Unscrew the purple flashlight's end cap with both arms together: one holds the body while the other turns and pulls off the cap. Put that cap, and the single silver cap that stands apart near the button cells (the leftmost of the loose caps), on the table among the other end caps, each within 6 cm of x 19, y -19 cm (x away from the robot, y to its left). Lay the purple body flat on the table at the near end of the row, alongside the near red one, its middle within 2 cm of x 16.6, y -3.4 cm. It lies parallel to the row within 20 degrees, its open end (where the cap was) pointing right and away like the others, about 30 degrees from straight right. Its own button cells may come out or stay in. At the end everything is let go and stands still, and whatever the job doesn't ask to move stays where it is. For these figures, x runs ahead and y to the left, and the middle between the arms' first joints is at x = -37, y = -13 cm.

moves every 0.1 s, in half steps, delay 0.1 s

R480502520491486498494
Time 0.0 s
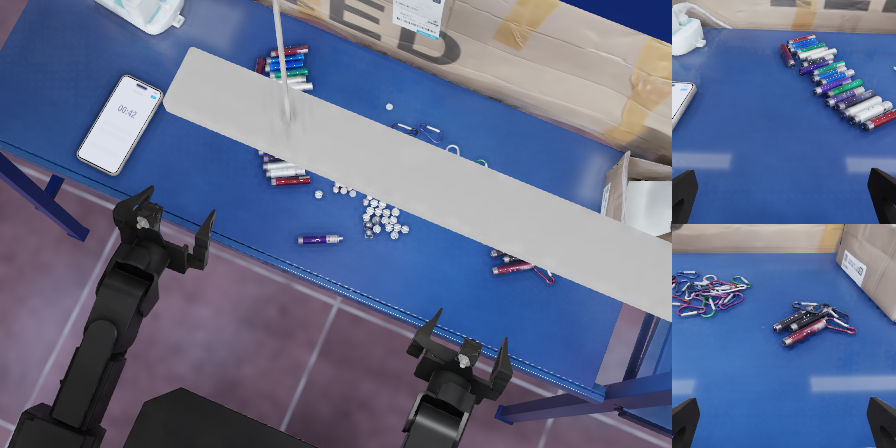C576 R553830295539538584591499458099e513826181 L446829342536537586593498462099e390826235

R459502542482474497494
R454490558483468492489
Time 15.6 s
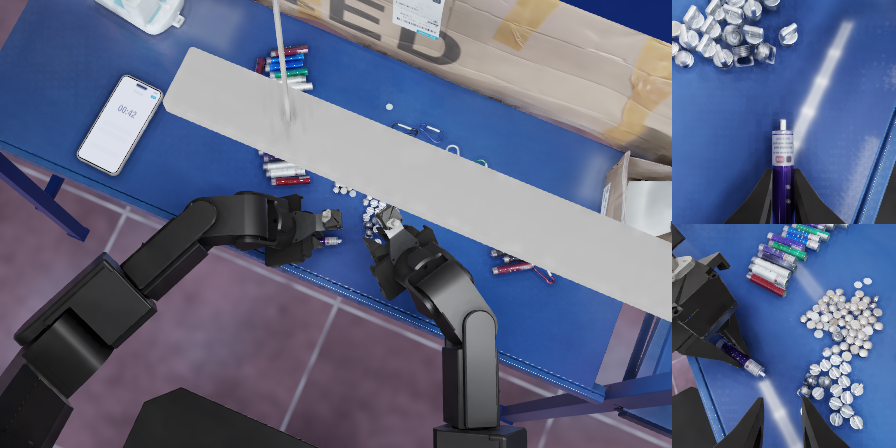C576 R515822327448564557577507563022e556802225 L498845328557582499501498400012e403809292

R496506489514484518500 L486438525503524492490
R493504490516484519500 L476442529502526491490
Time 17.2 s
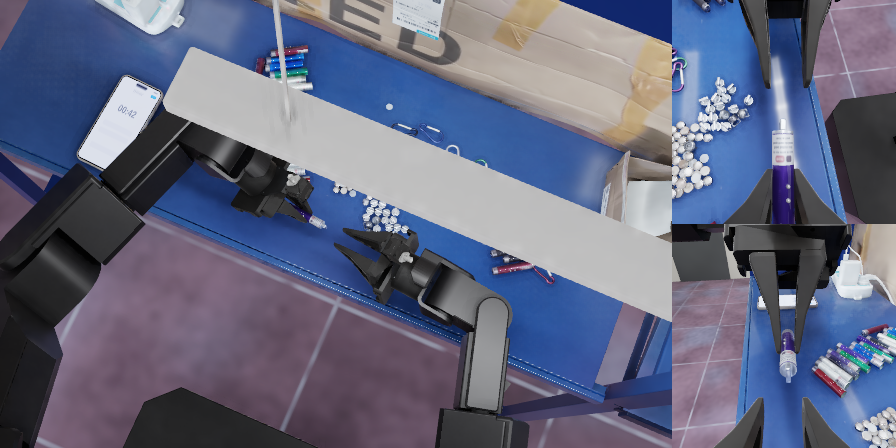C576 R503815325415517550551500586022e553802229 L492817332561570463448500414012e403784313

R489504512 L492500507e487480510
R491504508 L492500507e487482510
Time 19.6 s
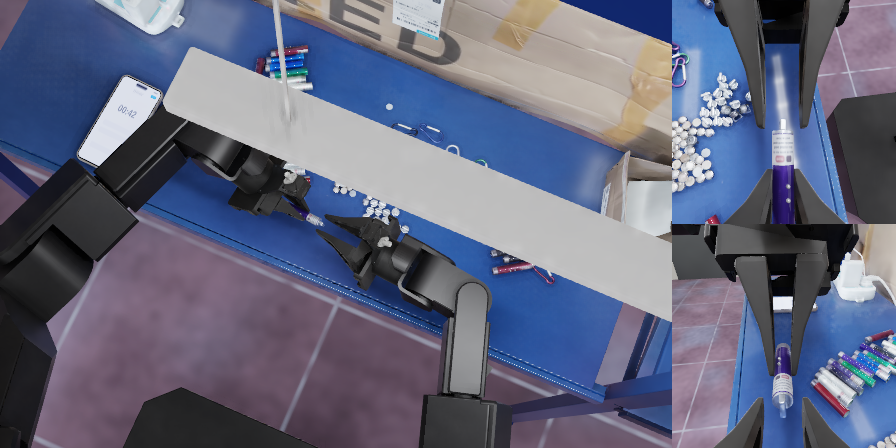C576 R497816330415518550551500586022e550803234 L491817333561570464449500414012e401782315

hold
R503500500502500501478
R503498500502500501478
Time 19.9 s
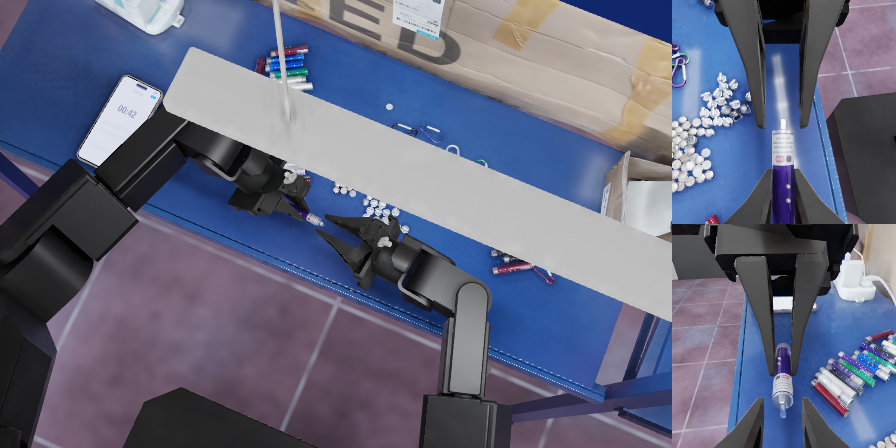C576 R497816330415518550551500586016e550803234 L491817333561570464449500414012e401782315

R503502500498500499491
hold
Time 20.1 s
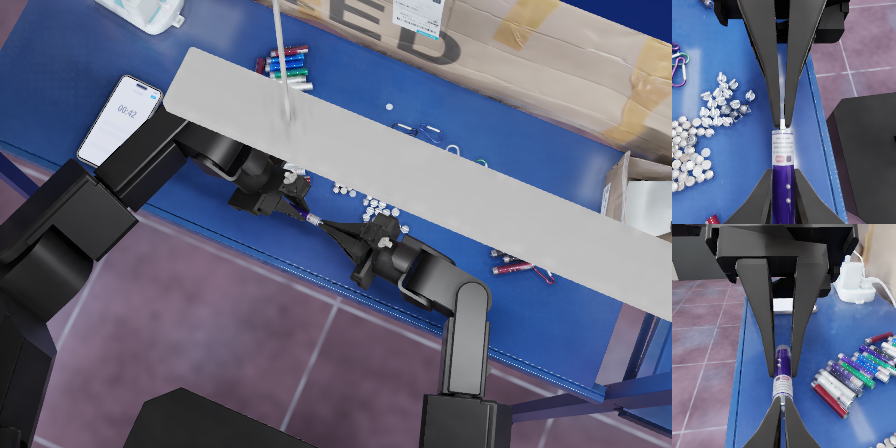C576 R497816330415518550550500586002e550803234 L491818333561570464449500414012e401782315

hold
hold
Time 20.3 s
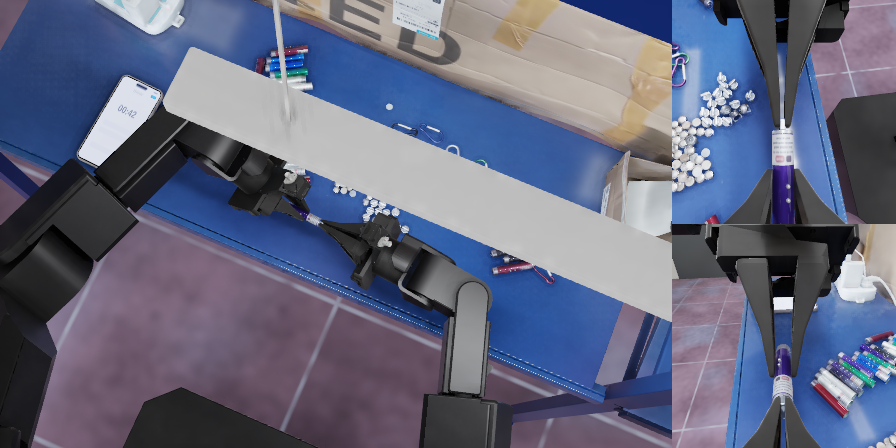C576 R497816330415518549550500586002e550802235 L491818333561570464449500414012e401782315

R500502500525494486498
R500502500552490471498
R498492499556488465498 L504496498
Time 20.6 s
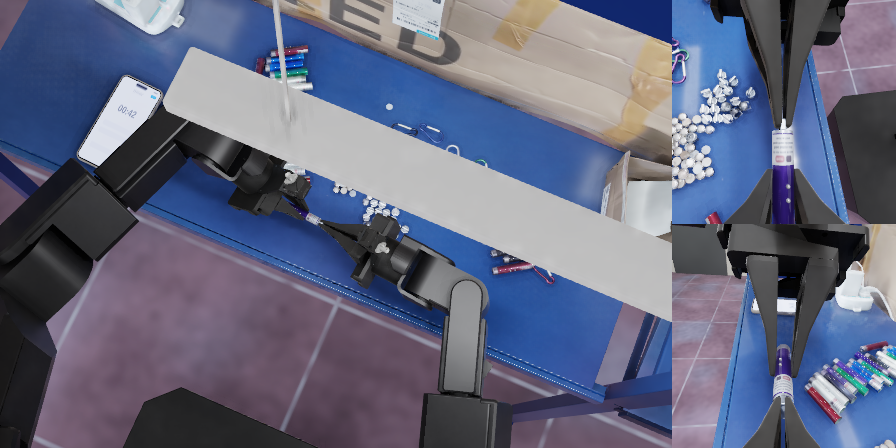C576 R497817330415516550548485587002e550802235 L491818333560572465450500414012e401782315

R502492494559486461498 L506496495
R503492492560486460498 L508496493
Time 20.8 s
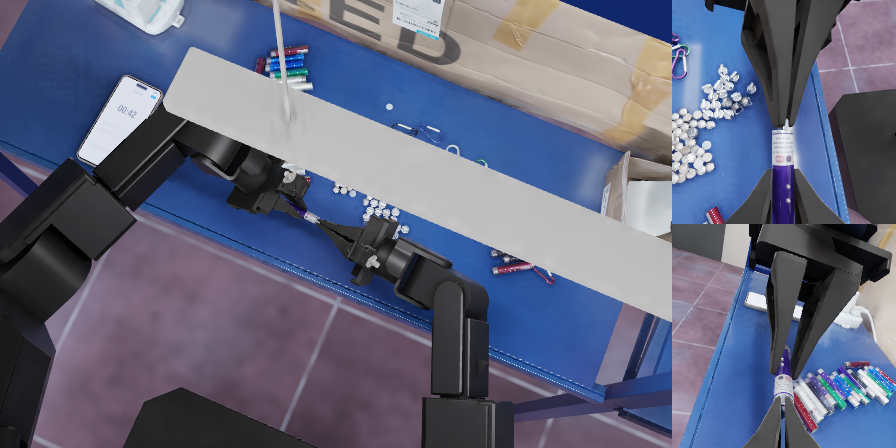C576 R496817331415516550541462583002e552800235 L491818334560572465450500413012e400782315

R502492494559488461498 L505498496
R502494494557486463498 L502500497
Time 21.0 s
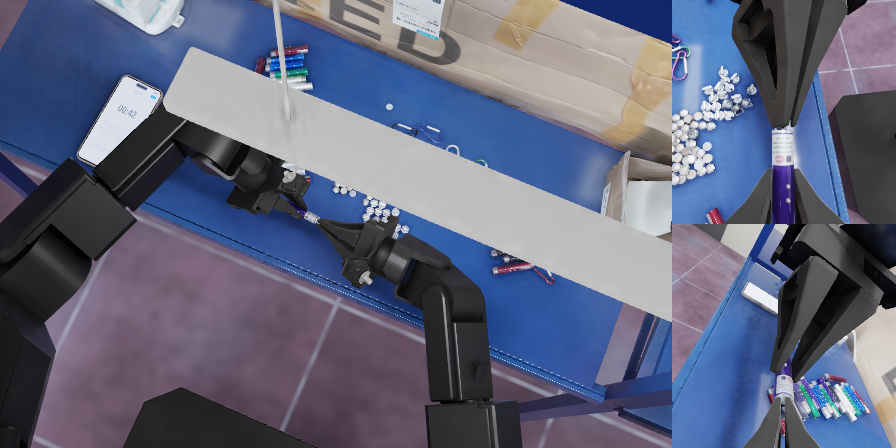C576 R496816331415516550531439573002e555798234 L491818334561571465450500413012e400782315

R504494495557486463498
R504494495557488463498
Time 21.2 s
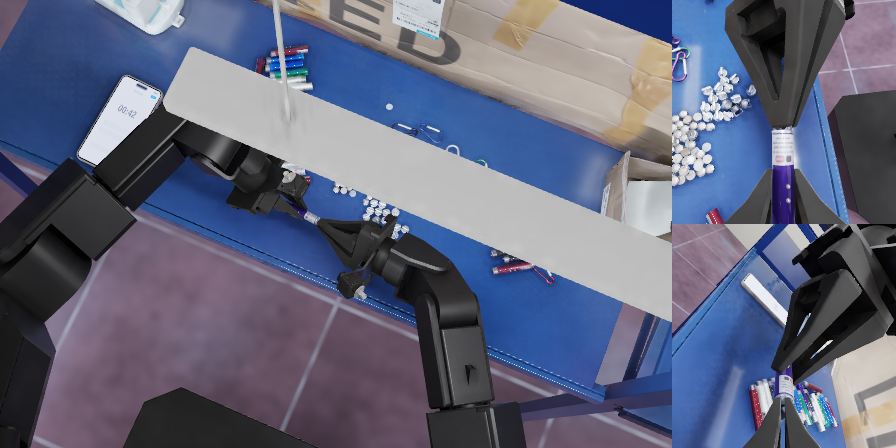C576 R496816330415516549519421558002e557797233 L491818334561571465450500414012e400782315

R506496495557490463498
R506498495557488463498
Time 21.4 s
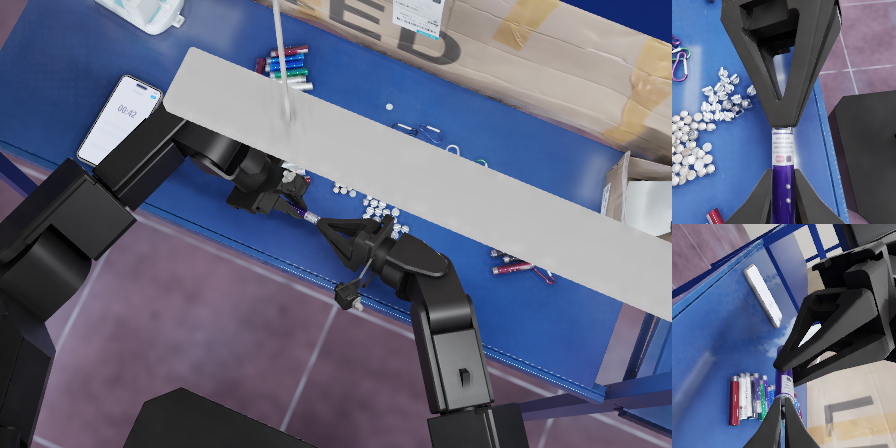C576 R496816330415517549505408539002e559796233 L491818334561571465450500413012e400782315

R506498495556488465498
R505496496557488467499e500504493
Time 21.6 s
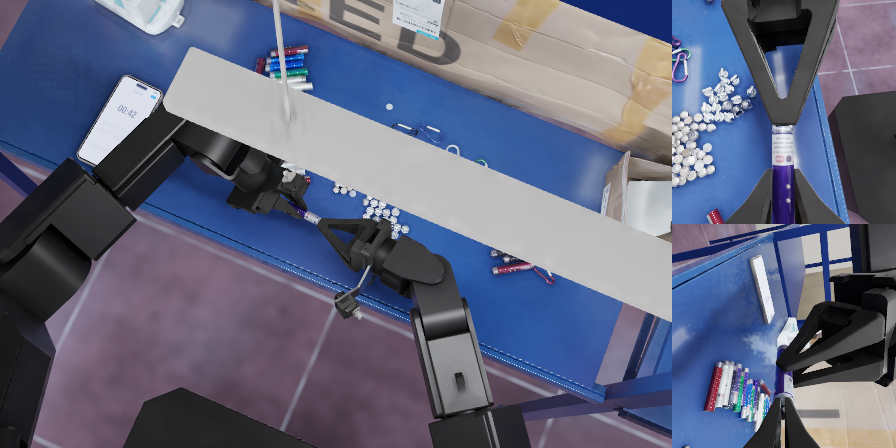C576 R497816330415517550490402517002e560795232 L491818333561571465450500414012e400782315

R507498498557488467499e497504498
R504500501529496484499
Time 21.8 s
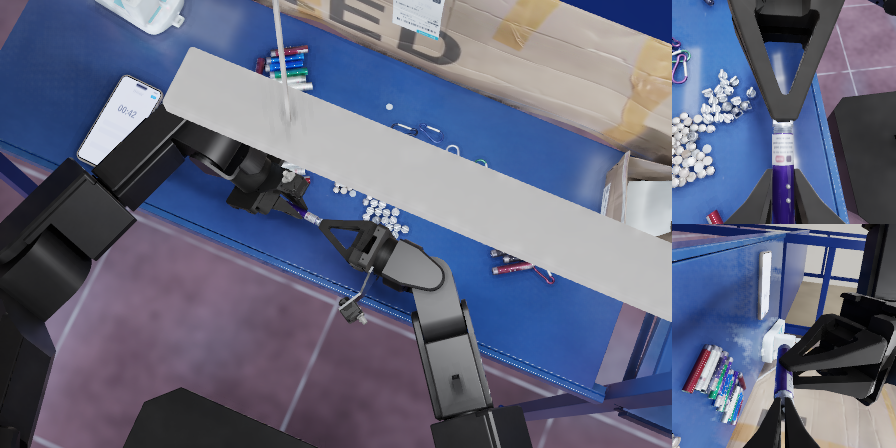C576 R498816330415518549476403494002e560795232 L491817333561571464450500414012e400782315

hold
hold
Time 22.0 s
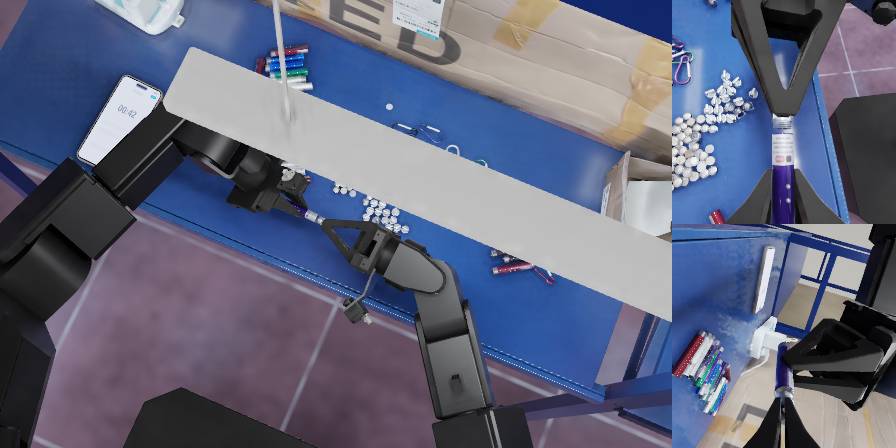C576 R498815330415518549472405486002e560795232 L491817334562570465450500413012e400782315

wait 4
R504500495
R508498493
R511496488
R521496486
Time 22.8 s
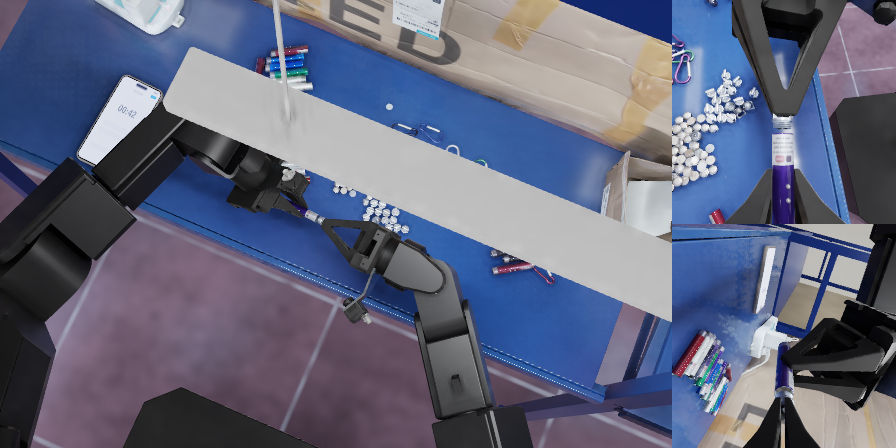C576 R498815330415518549472405486002e560795232 L491817334561571465450500413012e400782315

R530496483 Le496482509
R528494479 Le494480511
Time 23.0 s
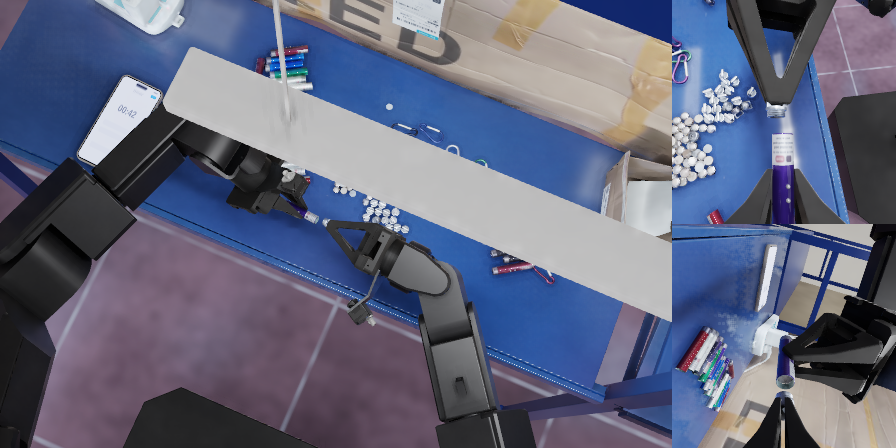C576 R501815329415518550472405487002e561794231 L492818333562570464449500414012e401782315

R513496482462506524499 L490508517505492506490
R500496487424514548499 L491510526502480504490
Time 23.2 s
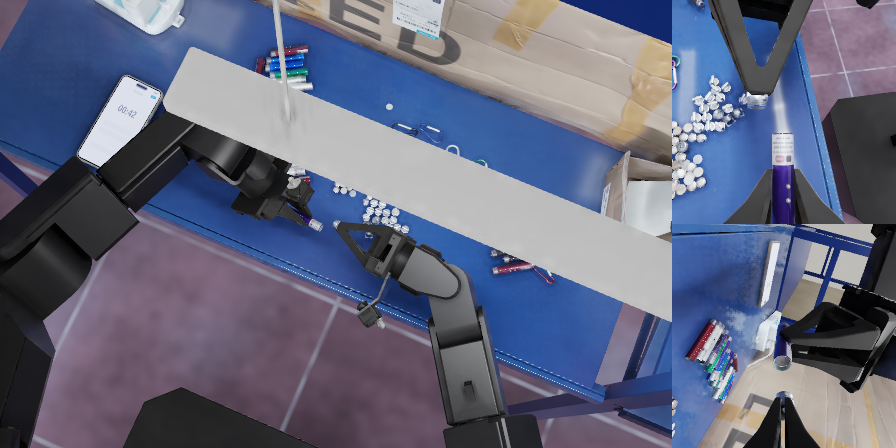C576 R504815328416519551475403495002e563794229 L493819332560571463449499414012e401781315

R490490487419514552498 L486518522502476504490
R490486490419514552499 L482526517499476504490
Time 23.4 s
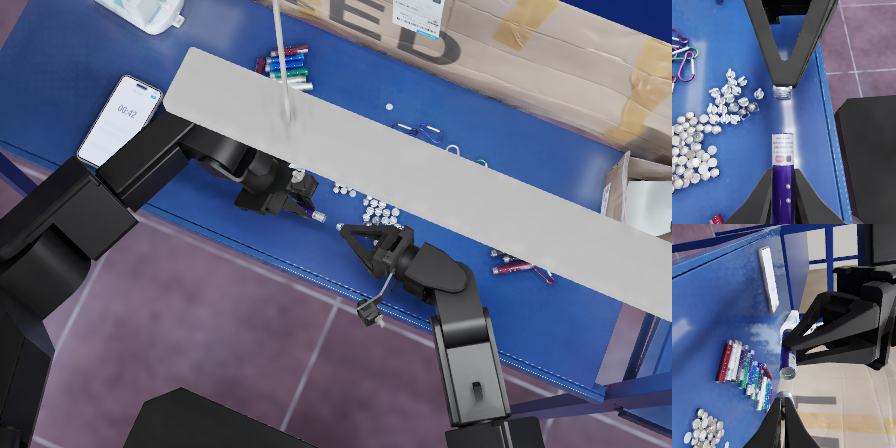C576 R505816328416519550495404529002e563793229 L493819334562572469456500410012e400781315

R491488496419516552498 L482532514499478504490
R495484504420518550498 L485528516501478506490
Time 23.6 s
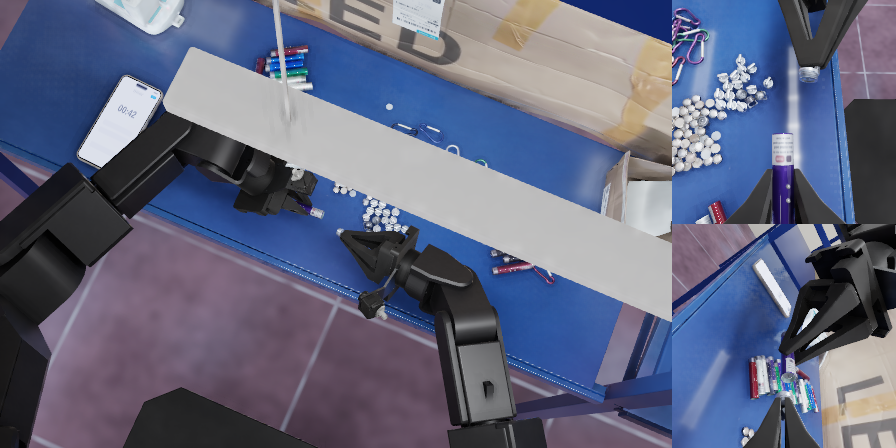C576 R505817326415520550515421559002e563794228 L492822336562574474463499407012e398783314

R505494516448520526499 L486524519502476504490
R528514526471522498499 L484524518502476504490
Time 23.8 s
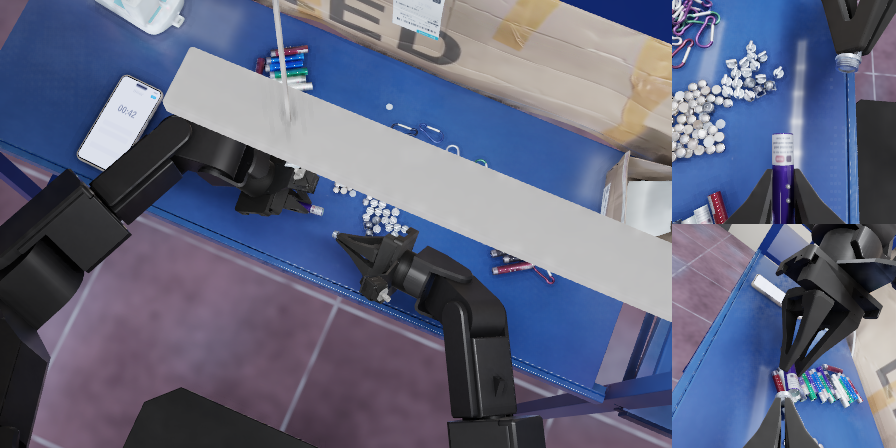C576 R504816326416521550530442576002e561795229 L492824338562575480471498404012e397785312

R536520519472520491499 L484526515500478503490
R534518521473520490499 L485526516502478504490
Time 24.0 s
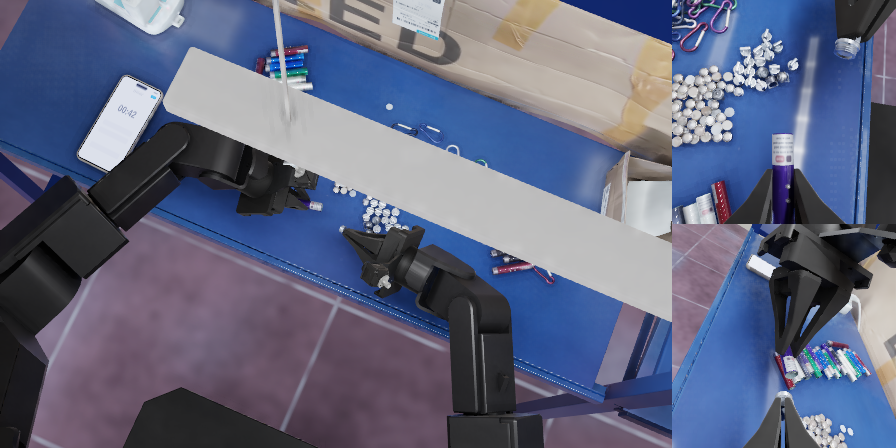C576 R507819327421531553534450580002e560796230 L492827339562577485479498402012e396787311

R528514523476520492499 L486524519502476504490
R524510525476520492499 L487524518502478504490
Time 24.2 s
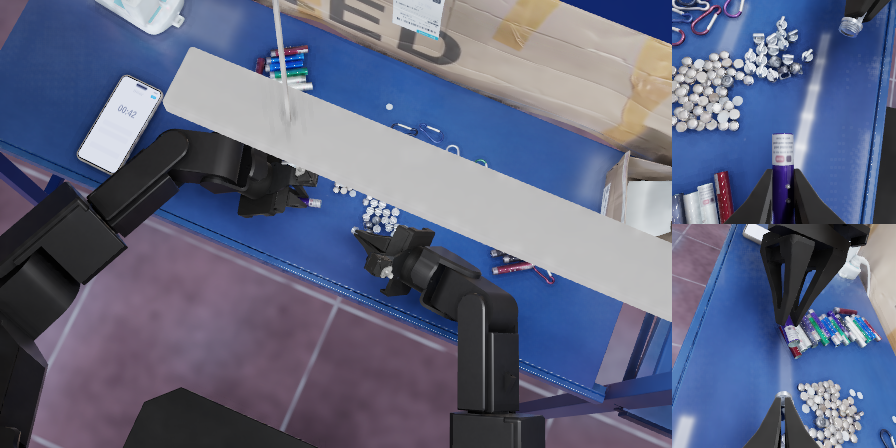C576 R511822328427541555538458582002e559797230 L491829341562578490487498401012e395789309

R528510526474522491499 L488524516502478504490
R528506529476522492499 L488524516502478504490
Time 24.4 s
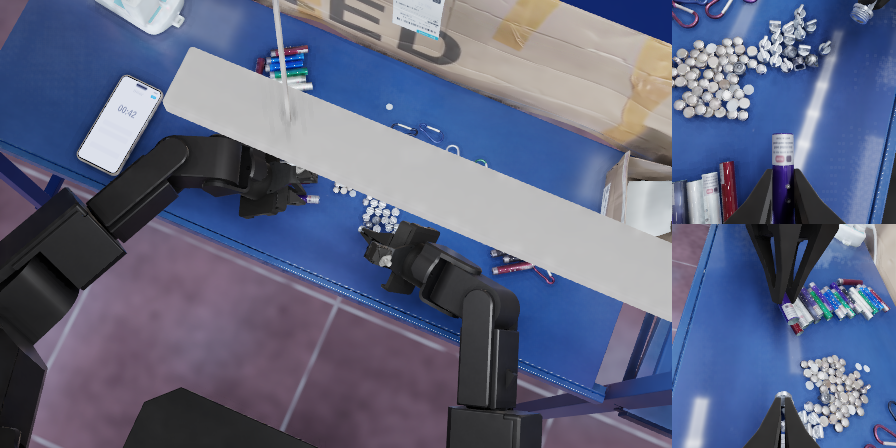C576 R514826329433551555542465584002e558798231 L490831343560580496495499400012e395791308

R528504529478520493499 L492524511500478503490
R528506529476520492499 L497524510503478502490
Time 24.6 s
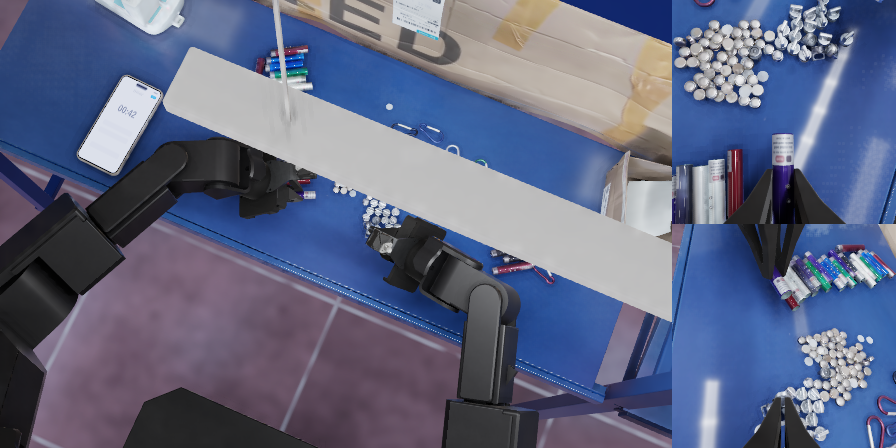C576 R517828331440559554547472583002e556798233 L489834345558581501503499400012e394792307

R530510530474522491499 L498524506503488500490
R527510530476522492499 L504522498
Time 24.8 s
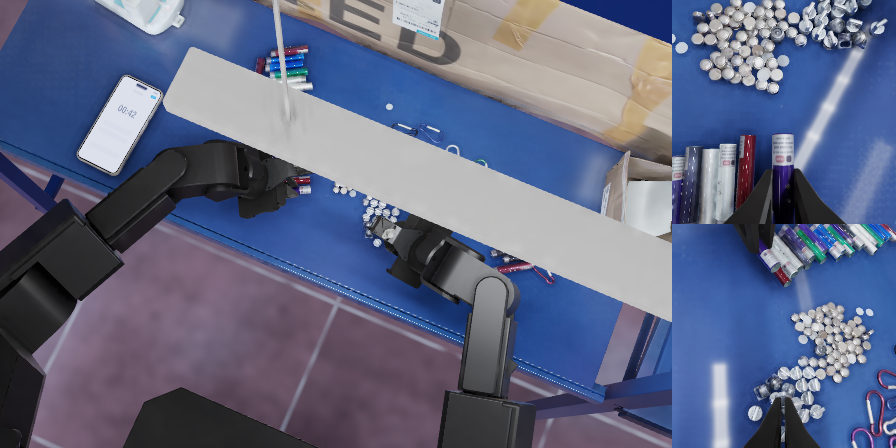C576 R521830333448568551552478582002e554798235 L487836347556583506511500401012e393794306

R526510529475520494499 L504524501
R527510528473520492499 L503530500
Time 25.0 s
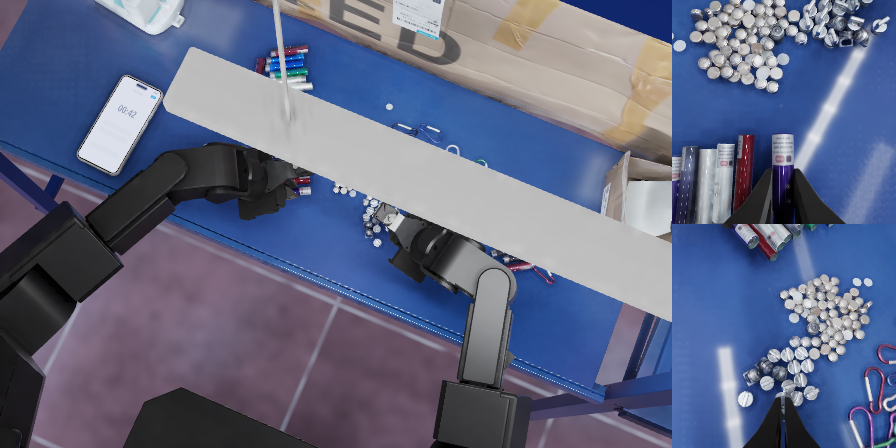C576 R524833334455575548558484580002e553798238 L487837347557582507511501401012e393794305

R528510529474522491499 L502530497
R525510526474520491499 L504530495
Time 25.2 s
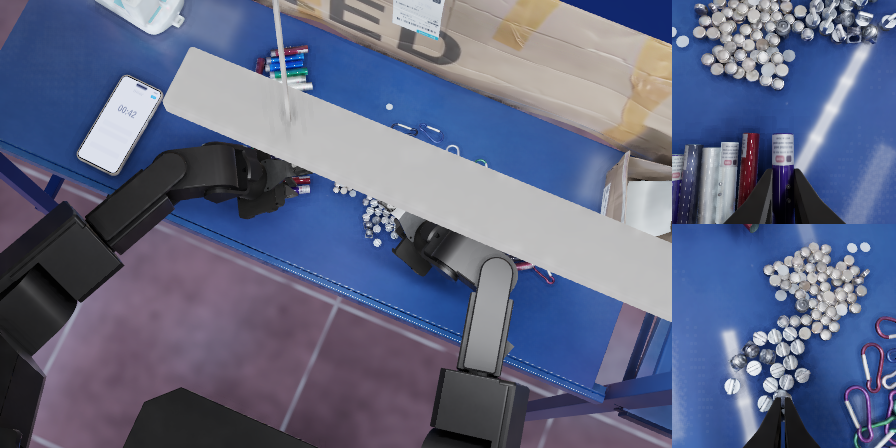C576 R527835336462582542563490577002e551796242 L487839348557582507512501401012e393794305

R520514523473520492499 L504530495
R519514524475520494499 L506528495
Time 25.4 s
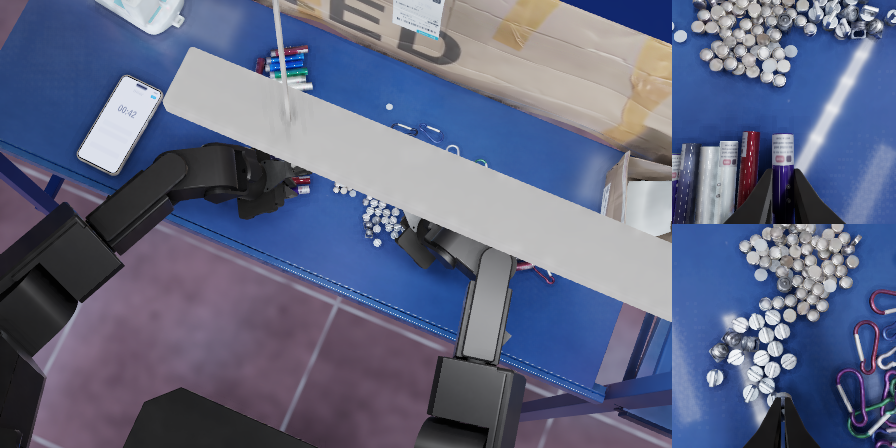C576 R531838337469588536568495573002e550795245 L487840348557582507512501401012e394794305

R506504519487512498499 L506522495
R502506514493506500499 L508520493
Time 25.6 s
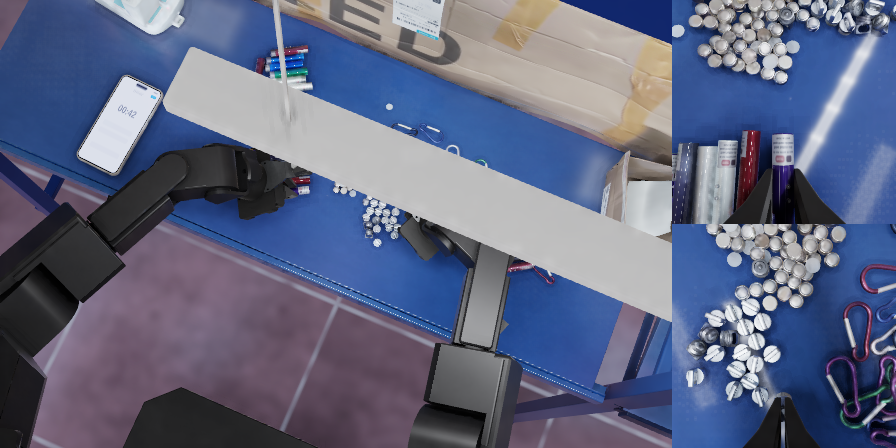C576 R533839339474592530573498569002e549793249 L487842348557582507512501401012e394795305

R504512511494504498499 L506518495
R506510512495504496499 L505518494
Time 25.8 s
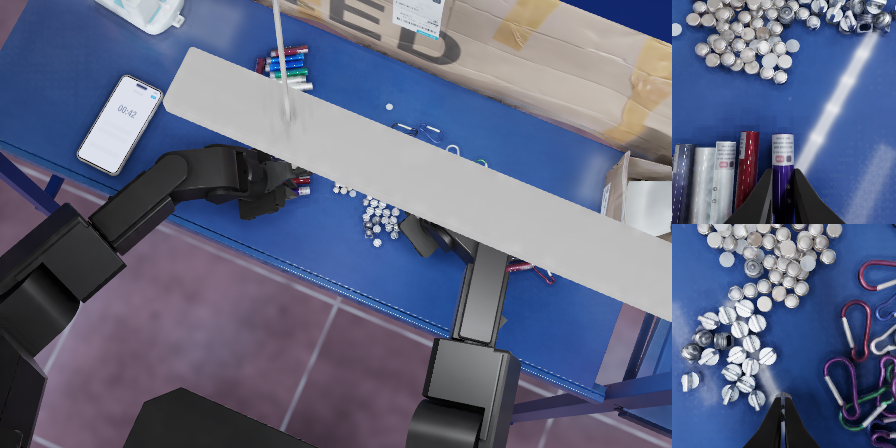C576 R533841339474592528574500567002e548792250 L487842348557582507512500401012e394795305

R499506512 L505518494
R497506510 L506518495
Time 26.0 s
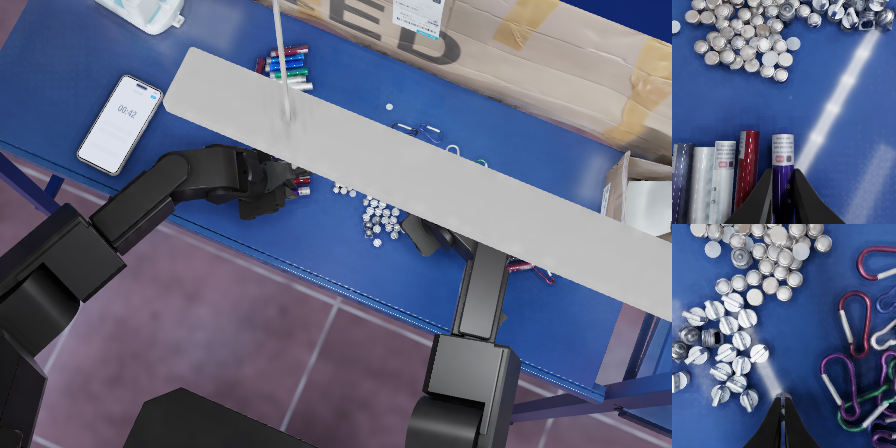C576 R534842339475593527575501566002e548791251 L487843348557582507512500401012e394795305

R498508509 L508518493
R498502509 L508516493
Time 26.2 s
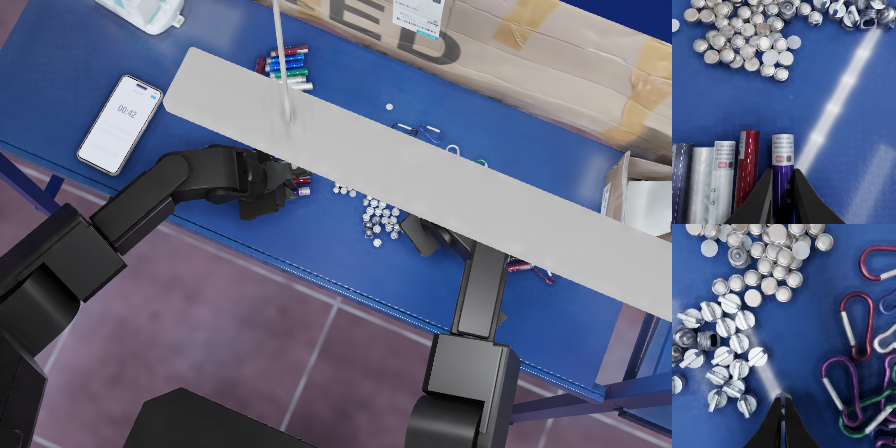C576 R534844339475593527575501566002e548791251 L487844349557582507512500401012e394795305

R497500510 L506514495
R496502512 L506516495
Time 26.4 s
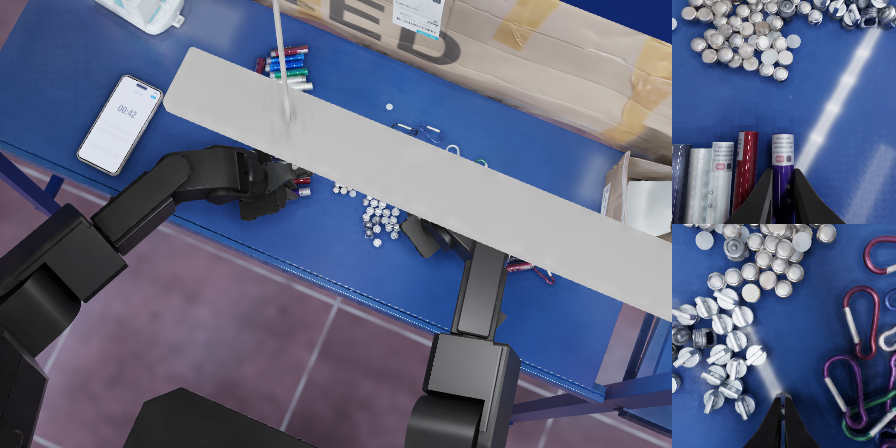C576 R534845339475593527575501566002e548790252 L487844348557582507512500401012e395795305

R496500509 L506514495
R497496508 L506512495
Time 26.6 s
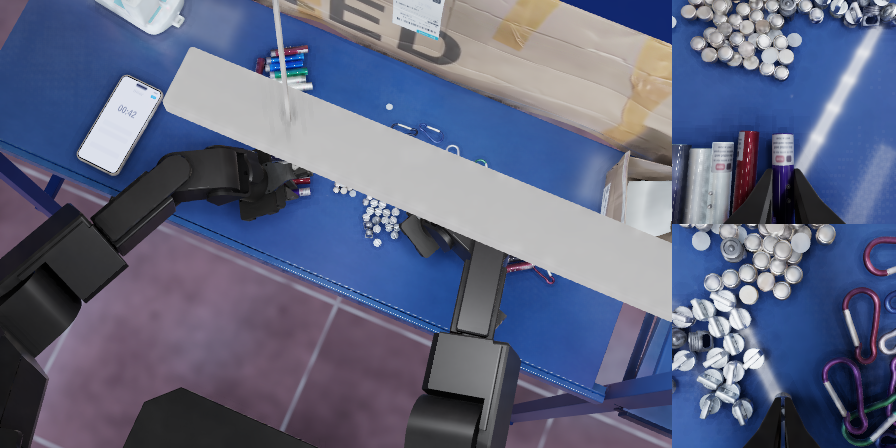C576 R534846339475593527575501566002e548790252 L487844349557582507512500401012e395795305

R497496508 L506510495
R496496509 L506510495
R497496508 L506510495
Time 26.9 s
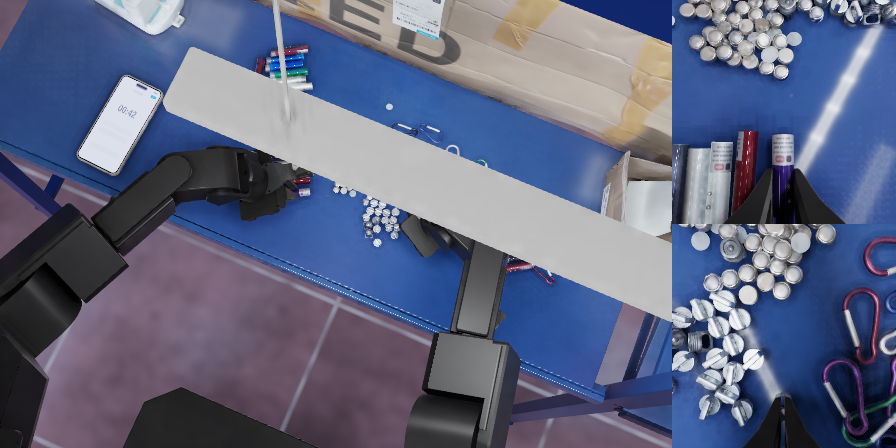C576 R534846340475593527575501566002e548790252 L487845348557582507512500401012e395795305

R497496508 L504508498
R496494505 L501504498
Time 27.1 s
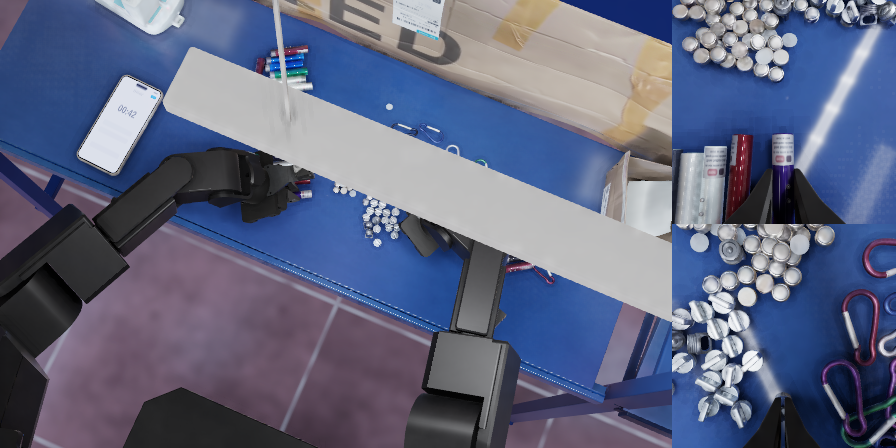C576 R534846340475593527575500566002e548790252 L488845348557582507511500401012e395795305

R499496504
R499496504
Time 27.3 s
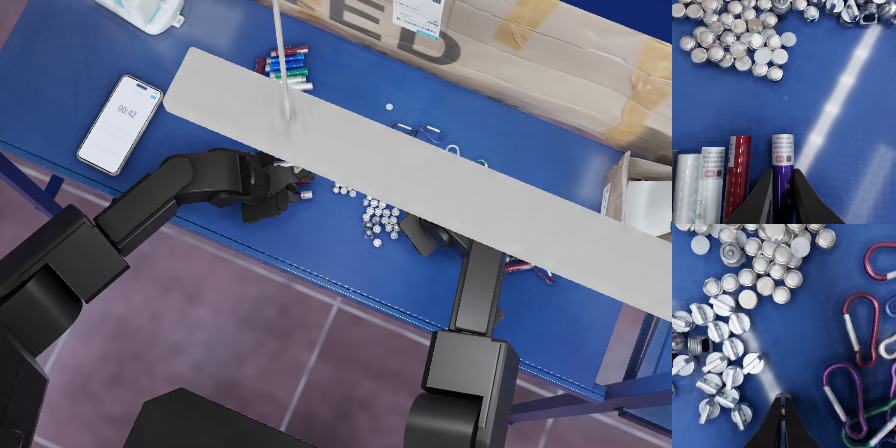C576 R534846340476593527575500566002e548790253 L488846348557582507511500401012e395795305

R500496503
hold
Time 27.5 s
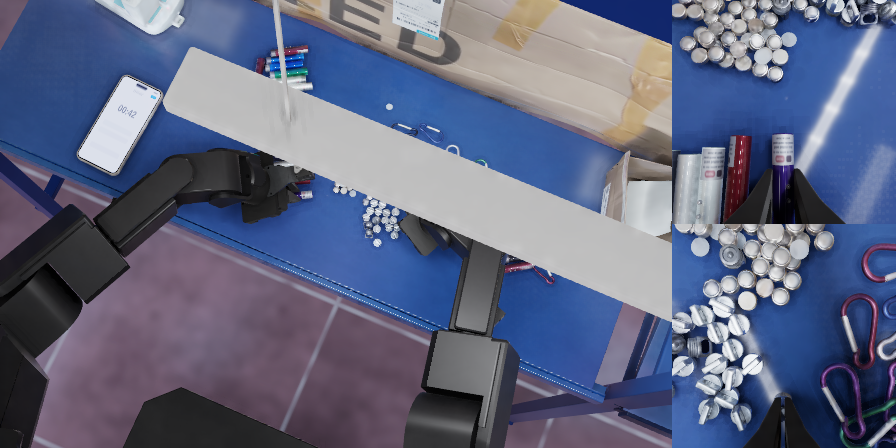C576 R534845340476593527575500566002e548790253 L488846348557582507511500401012e395795305

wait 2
R499500502502500501514 L500500500500500500515
R499500502502500501514 L500500500500500500515
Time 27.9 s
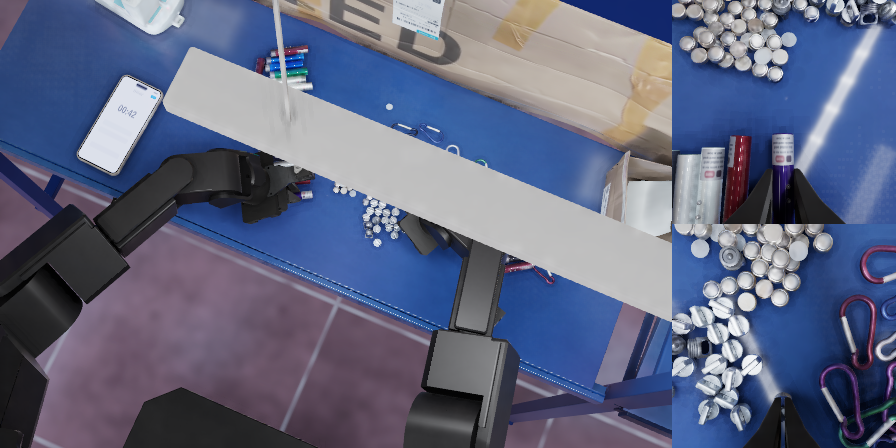C576 R534845341475593528575500566003e548789253 L488846348557582507511500401013e395795305

R501500498500500500511 L500500500500500500512
hold
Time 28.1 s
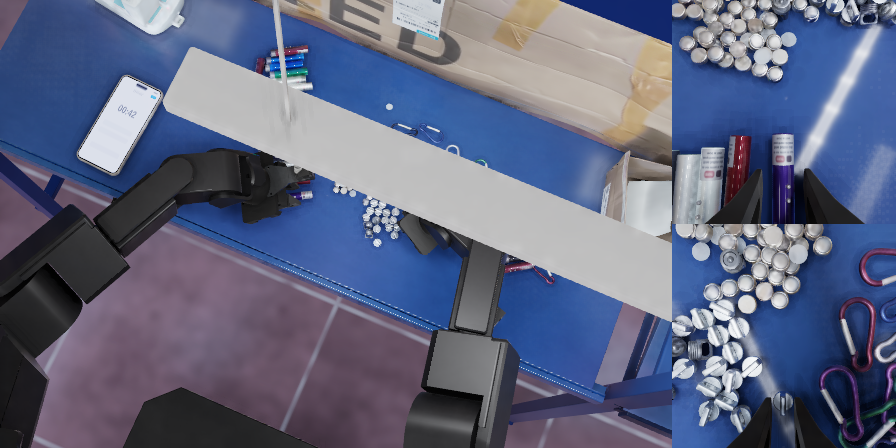C576 R534845341475593528575500566014e548789253 L488846348557582507511500401024e395795305

hold
hold
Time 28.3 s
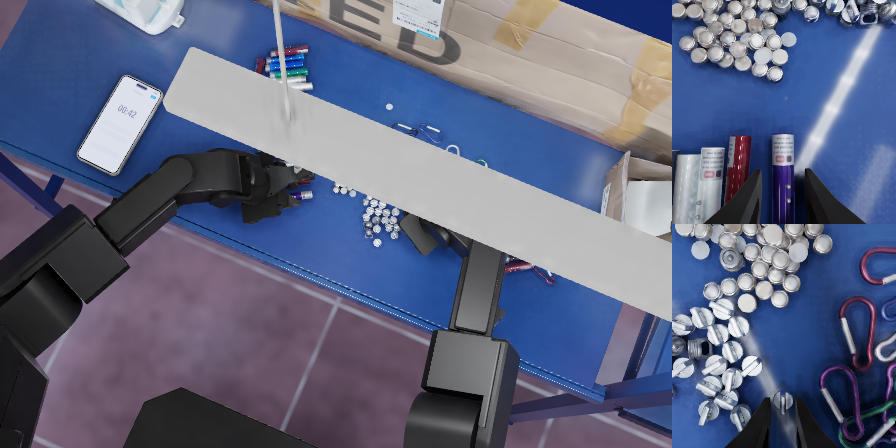C576 R534845341475593528575500566014e548789253 L488846348557582507511500401025e395795305

hold
R500498500 L502496501
R501494498 L505494504
R501490498 L509488504
R499484502 L512482507
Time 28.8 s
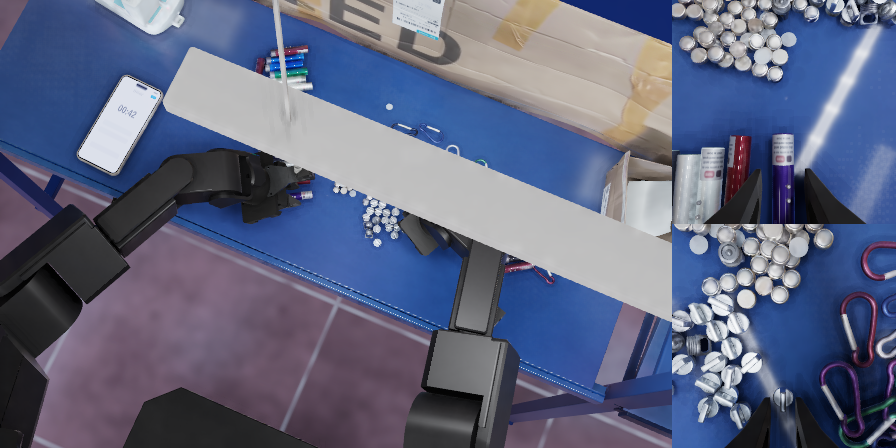C576 R534845340476593527575500566014e548789253 L488846348557582507511500401025e395795305

R499476502 L512474507
R499472502 L513464510
